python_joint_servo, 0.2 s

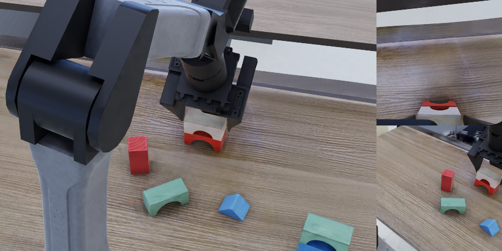R joints -14 103 66 -28 -4 -8, 366 -85 54, 43 -4 -90, -10 -100 0, 74. Camera -249 -186 764, 64 13 -76, 20 -98 0
arm.servo_j([-0.242, 1.793, 1.158, -0.493, -0.065, -0.131])
arm.gripper.move(0.074)

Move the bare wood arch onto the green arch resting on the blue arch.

arm.servo_j([-0.241, 1.795, 1.153, -0.495, -0.065, -0.130])
